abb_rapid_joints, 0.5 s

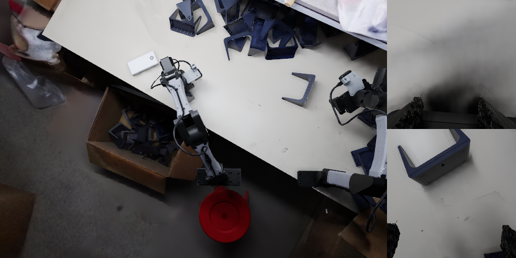R joints -9 91 91 -73 -14 -43, 340 -241 960, 31 20 -93, 57 -82 2, 87. L joints 23 135 110 -59 16 79, 456 379 764, 20 -21 -96, -83 -55 -5, 48. Camera 137 215 1939, 8 11 -99, 0 -99 -11
T_ROB_R: MoveAbsJ [-9.4,91.0,91.0,-73.4,-14.4,-42.5], vmax, fine, tool0;
T_ROB_R: g_MoveTo 86.9;
T_ROB_L: MoveAbsJ [23.1,134.8,109.6,-58.5,15.6,78.8], vmax, fine, tool0;
T_ROB_L: g_MoveTo 48.3;

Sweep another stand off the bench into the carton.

T_ROB_R: MoveAbsJ [-5.8,105.4,95.1,-71.6,-18.1,-65.1], vmax, fine, tool0;
T_ROB_R: g_MoveTo 82.2;
T_ROB_L: MoveAbsJ [33.5,143.0,123.3,-68.2,14.6,82.1], vmax, fine, tool0;
T_ROB_L: g_MoveTo 48.1;
